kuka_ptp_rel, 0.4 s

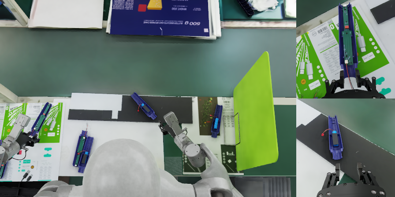R joints -28 38 -19 -124 16 28 -1, 341 -124 67, 71 41 -58, 56 -82 11, 37. L joints 64 54 -41 -109 -34 30 -30, 275 475 69, 51 -13 -85, -38 -92 -9, 24. Camera 24 -31 1277, 33 -1 -94, -1 -100 1

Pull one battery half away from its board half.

R: PTP_REL {A1 8.55, A2 -0.50, A3 -2.36, A4 1.86, A5 4.32, A6 9.56, A7 6.71}
R: GRIP(37.0)
L: PTP_REL {A1 -7.98, A2 -0.78, A3 5.31, A4 10.32, A5 -3.22, A6 2.71, A7 -0.37}
L: GRIP(0.0)
